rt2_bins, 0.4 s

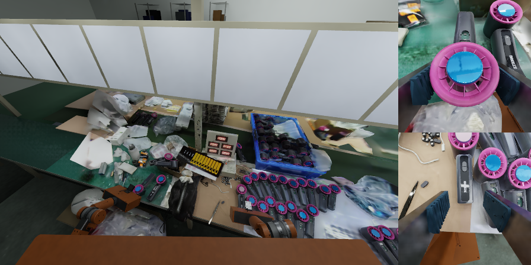R 309 -224 72, 49 -9 -86, -17 -98 0, 47. L 421 358 43, 64 -29 -71, -41 -91 0, 57. Base. Camera 57 -1 821, 75 1 -66, 1 -100 0

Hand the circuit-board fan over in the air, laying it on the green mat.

0 144 127 101 128 128 128 126 128 128 122 128 128 128 209 128 128 128
